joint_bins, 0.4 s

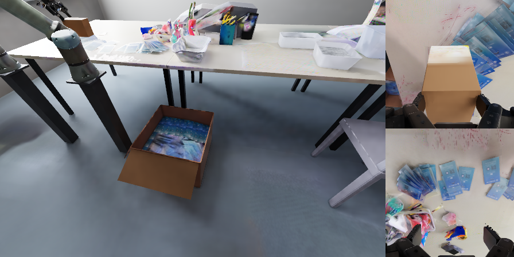R joints 44 -128 110 -95 -72 -40, 369 -368 426, 48 -3 -88, 3 100 -2, 88. L joints 61 -93 123 -141 -119 52, 434 70 214, 5 -57 -82, 100 8 0, 74. Camera -739 -1131 450, 68 15 -72, 20 -98 -2

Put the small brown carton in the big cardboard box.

128 128 128 128 128 128 255 125 126 129 129 129 128 97
